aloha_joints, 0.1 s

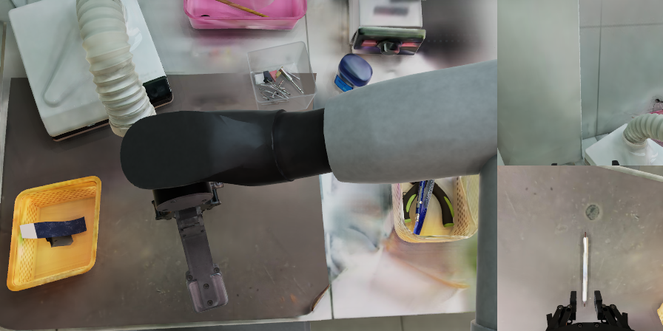R joints 100 7 -121 -97 -1 -14 59, 310 21 53, 0 0 -100, -21 98 0, 23. L joints 4 13 -32 -125 -2 50 -46, 464 340 239, 93 -24 -29, -25 -97 0, 71. Camera 156 -12 856, 26 -7 -96, -5 -100 6
[0.076, 0.231, -0.559, -2.174, -0.031, 0.870, -0.803, 1.00, 1.747, 0.114, -2.105, -1.700, -0.010, -0.237, 1.024, 0.33]

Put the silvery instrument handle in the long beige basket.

[0.076, 0.231, -0.559, -2.174, -0.031, 0.870, -0.803, 1.00, 1.744, 0.107, -2.104, -1.693, -0.011, -0.234, 1.024, 0.34]
